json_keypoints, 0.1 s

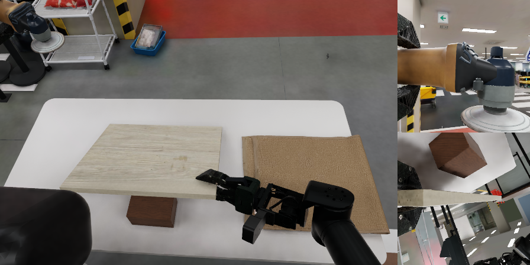R 397 -133 138, 35 92 -16, 42 0 91, 17. L 696 373 488, 95 -30 3, 3 0 -100, 51. Camera 17 -207 886, 59 10 -80, 7 -100 -7
{"right": {"points": [355.3, -243.3, 157.8, 389.6, -132.7, 121.2, 405.2, -132.6, 155.0]}, "left": {"points": [581.6, 409.6, 484.7, 696.9, 373.2, 452.8, 694.9, 373.3, 523.3]}}

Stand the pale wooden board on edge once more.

{"right": {"points": [359.4, -232.1, 194.1, 397.2, -122.8, 160.3, 407.3, -122.8, 178.1]}, "left": {"points": [584.9, 404.4, 478.9, 699.8, 368.9, 467.0, 699.2, 368.9, 495.5]}}
